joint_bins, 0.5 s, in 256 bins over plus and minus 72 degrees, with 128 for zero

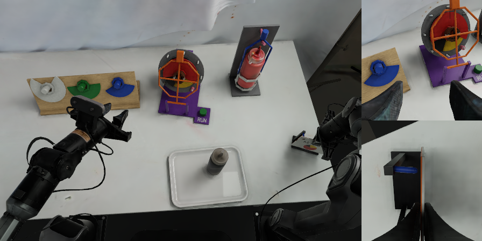R joints -29 99 -63 -1 60 78, 259 -462 97, -1 0 -100, -94 33 1, 3. L joints -22 59 -43 -12 20 12, 298 166 278, 78 -36 -51, -42 -91 0, 46. Camera -5 -8 871, 42 0 -91, -2 -100 -1

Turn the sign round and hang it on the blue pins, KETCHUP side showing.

128 130 126 128 128 129 0 128 128 128 128 128 128 118
